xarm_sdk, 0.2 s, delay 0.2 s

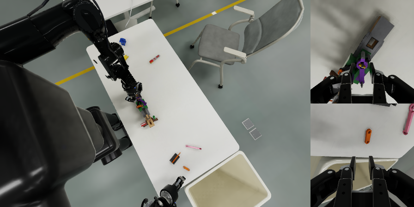R 297 -439 76, 64 -12 -76, 68 55 49, 25. L 283 103 83, 8 -29 -95, 86 51 -9, 34. Camera 280 -142 846, 11 21 -97, 89 -46 0
right.set_servo_cartesian([296.5, -438.8, 75.5, 147.2, 25.6, 113.6])
right.set_gripper_position(245)
left.set_servo_cartesian([283.4, 102.8, 82.9, -174.7, 16.8, 122.3])
left.set_gripper_position(329)

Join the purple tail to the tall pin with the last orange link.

right.set_servo_cartesian([321.5, -422.5, 68.1, 162.2, 20.0, 119.4])
right.set_gripper_position(251)
left.set_servo_cartesian([281.6, 109.0, 107.2, -173.0, 17.5, 125.2])
left.set_gripper_position(333)
